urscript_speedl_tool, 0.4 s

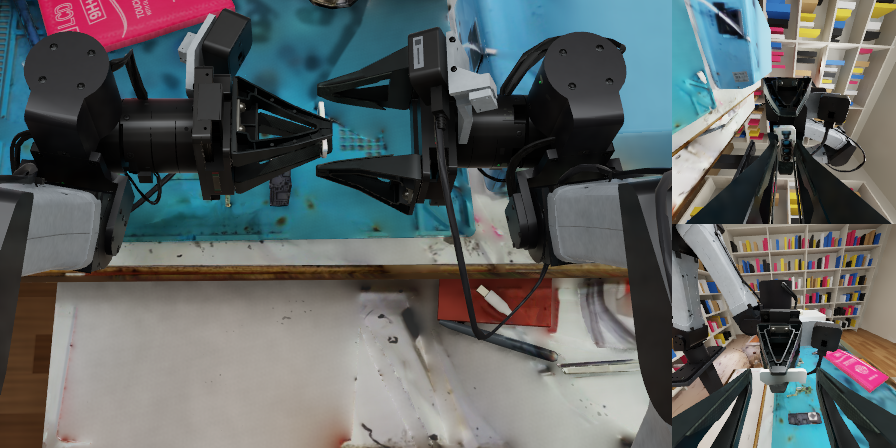R 23 690 334, -100 1 0, 0 4 100, 67. L 7 693 330, 100 1 2, 1 -100 6, 20. Camera 858, 3 94 35, 100 -3 0

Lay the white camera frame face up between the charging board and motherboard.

speedl(in_tool([0.044, -0.022, -0.137, -0.64, -0.05, 0.49]), a=5) # right
rq_move(80) # right
speedl(in_tool([0.016, -0.043, -0.097, 0.25, 0.75, -0.11]), a=5) # left
rq_move(231) # left
